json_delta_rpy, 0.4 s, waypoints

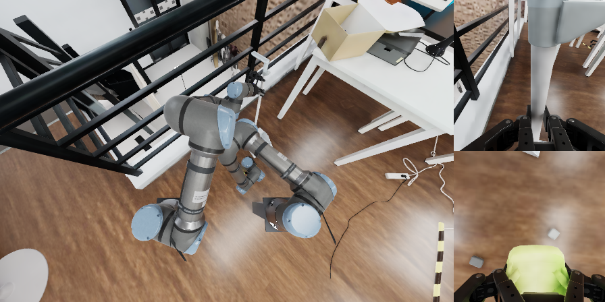R 318 -153 87, 0 0 -100, -67 -74 0, 71. L 752 -242 614, 52 -64 -56, -70 -70 14, 21. Camera 78 -7 1322, 33 0 -94, -1 -100 0

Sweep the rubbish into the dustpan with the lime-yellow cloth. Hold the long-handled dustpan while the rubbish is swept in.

{"right": {"position": {"x": -44.1, "y": 11.2, "z": 8.0}, "rotation": {"roll": -0.1, "pitch": -0.1, "yaw": -12.3}, "grip": 0.70}, "left": {"position": {"x": 0.0, "y": 0.0, "z": 0.1}, "rotation": {"roll": -0.1, "pitch": -0.1, "yaw": 0.0}, "grip": 0.00}}
